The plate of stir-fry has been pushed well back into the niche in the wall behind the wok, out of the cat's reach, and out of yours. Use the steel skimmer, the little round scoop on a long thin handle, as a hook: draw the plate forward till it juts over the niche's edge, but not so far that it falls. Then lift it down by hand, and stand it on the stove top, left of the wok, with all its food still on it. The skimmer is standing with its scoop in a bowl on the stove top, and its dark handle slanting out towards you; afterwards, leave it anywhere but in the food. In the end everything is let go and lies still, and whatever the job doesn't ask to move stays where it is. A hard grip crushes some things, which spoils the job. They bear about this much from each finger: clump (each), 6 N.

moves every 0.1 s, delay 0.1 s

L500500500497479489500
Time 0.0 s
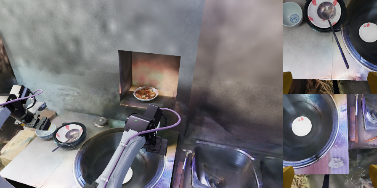C532 R508659397513588546596501473093 L376659434512587547596501473093

L500500500494459478500
L500500500492442468500
L500500500491433463500
L500500500490428461500
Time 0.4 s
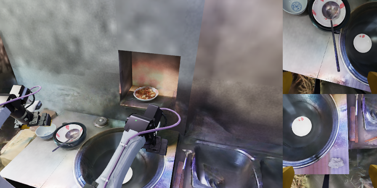C532 R508659397513588546596501473093 L376659434512587547598482509093

L501500500490426460500
L505512494498442467500
L510524487507458475500
L514530482515470482493
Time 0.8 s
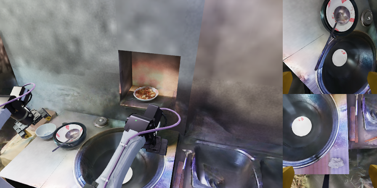C532 R508659397513588546596501473093 L377663432512588546563457565093

L514521487523475487493
L512517495526477489493
L510518498526477490500
L509519499526476490494
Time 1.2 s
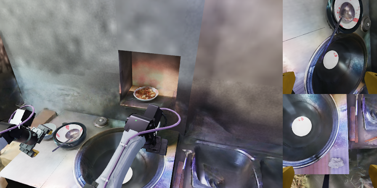C532 R508659397513588546596501473093 L383677422512580559544442568085

L507518498527475490495
L504519504527474489492
L501518510525474489495
L496508514520477491500
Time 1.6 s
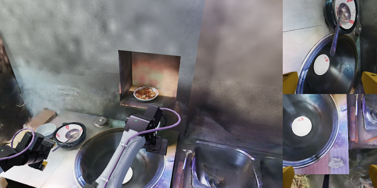C532 R508659397513588546596501473093 L389690417508566575532427561077

L494500521517482492500
L493494526514487493500
L495499525511491495500
L497499520508494497500
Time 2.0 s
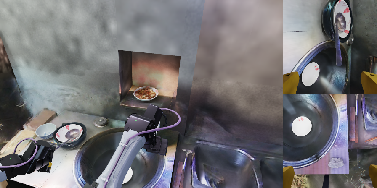C532 R508659397513588546596501473093 L389694421500557582519419556076

L500499517506498499493
L500498515505499500493
L500500514504500500500
L501502512
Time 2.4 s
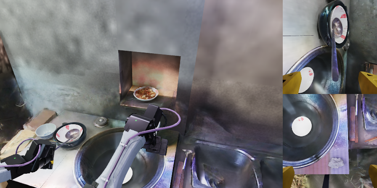C532 R508659397513588546596501473093 L388695426498554584515417553070

L502501511
L502501511
L502502511
L501501509
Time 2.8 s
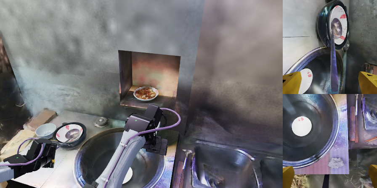C532 R508659397513588546596501473093 L388697429497553585515416553070

L501499506
L502497504
L501498503
L501498502
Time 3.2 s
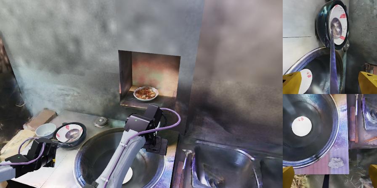C532 R508659397513588546596501473093 L388697430498553585515416552070

L500499502
hold
hold
hold
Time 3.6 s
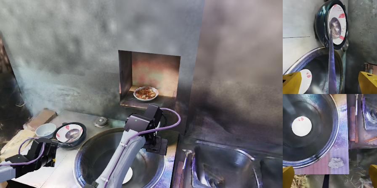C532 R508659397513588546596501473093 L388697430498552585515416551070

hold
hold
hold
L500500500500499500460
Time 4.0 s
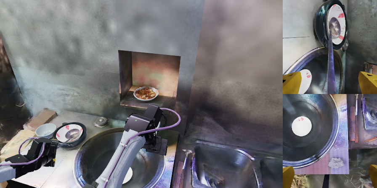C532 R508659397513588546596501473093 L388697430499552586516415551070

L500500500499499500460
L500500500500499500460
L500500500500499500470
L500499500500499500480
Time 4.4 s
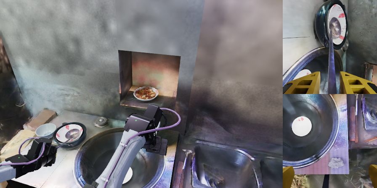C532 R508659397513588546596501473093 L388697430498552586516416551014

L499499500500499500493
L499499500500499500493
L499499500500499500493
L499487500
L499474500
L499450500
